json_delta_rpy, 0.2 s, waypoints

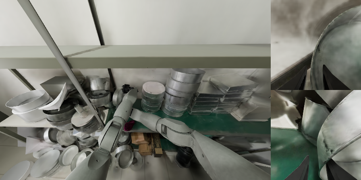R 742 270 51, 55 80 -24, 75 -36 55, 29. L 891 216 215, 69 64 -33, -53 14 -84, 29. Base. Camera 153 62 730, 80 0 -60, -1 -100 -1

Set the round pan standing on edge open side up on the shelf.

{"right": {"position": {"x": 2.9, "y": -0.8, "z": 3.2}, "rotation": {"roll": 0.2, "pitch": -0.4, "yaw": -0.4}, "grip": 0.07}, "left": {"position": {"x": -0.3, "y": -9.0, "z": -2.2}, "rotation": {"roll": 0.3, "pitch": 0.1, "yaw": -0.8}, "grip": 0.08}}
